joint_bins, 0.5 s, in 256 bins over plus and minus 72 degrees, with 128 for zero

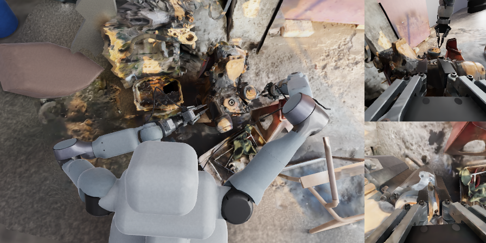R joints -128 -54 31 63 -147 -37 16, 599 -451 346, 28 20 -94, -81 -47 -34, 12. L joints 26 -49 41 -119 -32 14 -12, 441 -135 481, 57 -81 -16, -81 -52 -29, 18. Camera -49 -39 1575, 35 1 -94, 6 -100 1

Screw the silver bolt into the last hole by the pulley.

127 129 131 127 126 129 130 0 128 128 128 128 128 128 128 47
